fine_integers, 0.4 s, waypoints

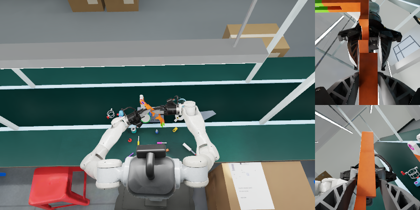R 429 -2 314, 0 100 0, 76 0 -65, 37. L 440 23 324, 29 -89 36, 75 -2 -66, 24. Camera -152 -30 1395, 50 0 -86, -2 -100 -1
42941,-233,31360,-14588,-6807,-6761,3701,44015,2312,32391,3292,13689,-17456,2386

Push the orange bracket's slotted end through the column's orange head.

42982,-5384,31237,-14603,-6802,-6769,3716,44016,2312,32394,3292,13684,-17460,0
